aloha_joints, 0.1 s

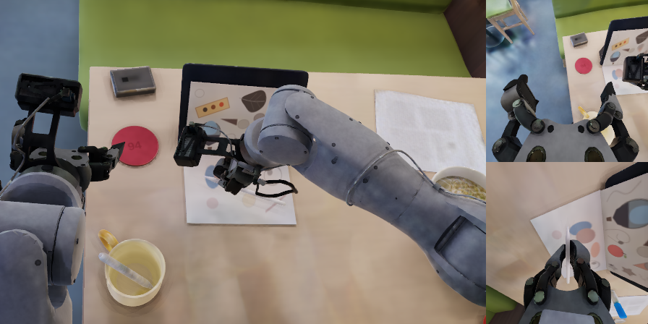R joints -30 -77 23 -66 -43 -20 73, 467 -18 55, 9 20 -98, 93 -37 1, 7. L joints 88 -85 -92 -126 79 -6 -63, 462 238 222, 81 -12 -58, -14 -99 0, 121. Camera 101 190 840, 44 -27 -85, -15 -96 23
[1.544, -1.475, -1.608, -2.192, 1.377, -0.099, -1.101, 1.00, -0.519, -1.339, 0.402, -1.160, -0.744, -0.345, 1.282, 0.06]

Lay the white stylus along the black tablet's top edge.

[1.544, -1.475, -1.608, -2.192, 1.377, -0.099, -1.101, 1.00, -0.544, -1.273, 0.462, -1.258, -0.748, -0.210, 1.253, 0.00]
